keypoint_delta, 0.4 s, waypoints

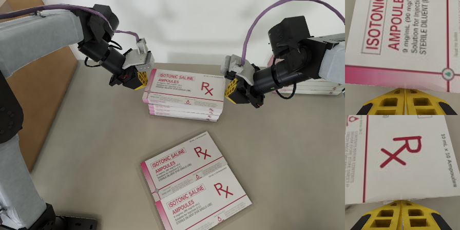R 140 437 298, -64 75 17, 26 0 97, 0. L -102 446 350, 63 77 -9, -10 -4 -99, 0. Camera 560, -3 88 47, 100 4 0

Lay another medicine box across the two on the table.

R472476430491480548498477545 L507489467517479476522479475
